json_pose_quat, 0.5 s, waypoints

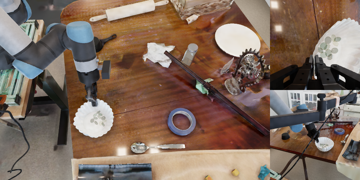R 440 -286 60, 0 -45 -89, -1 -89 45, 3. Camera 581 -595 738, 3 46 -89, 100 -6 0
{"arm": {"position": [0.440, -0.286, 0.060], "rotation": [0.233, 0.972, -0.003, 0.003], "gripper": 0.003}}

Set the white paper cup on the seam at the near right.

{"arm": {"position": [0.439, -0.285, 0.049], "rotation": [0.231, 0.973, -0.003, 0.000], "gripper": 0.000}}
